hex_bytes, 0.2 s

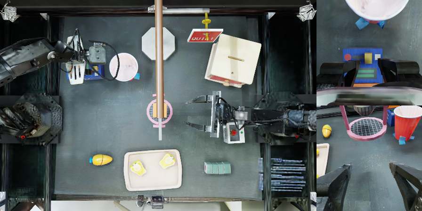R 100 733 3, -96 29 6, 8 6 99, 59. L -240 758 168, 25 97 1, 8 -1 -100, 27. Camera 861, 0 100 4, 100 0 0

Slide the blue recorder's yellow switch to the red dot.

7B87B386482D86D7AE01480080080080080080088E
